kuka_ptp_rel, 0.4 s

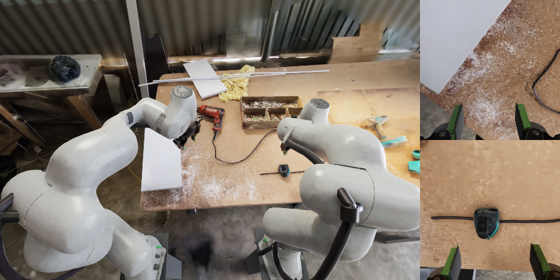R joints -14 -14 -3 -152 -2 137 -21, 388 -424 167, -1 0 -100, 10 -99 0, 79. L joints -39 -14 8 -136 7 123 -78, 411 82 263, 6 6 -100, 69 -73 0, 60. Camera -133 -13 1112, 55 -1 -84, -5 -100 -3

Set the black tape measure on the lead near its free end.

END
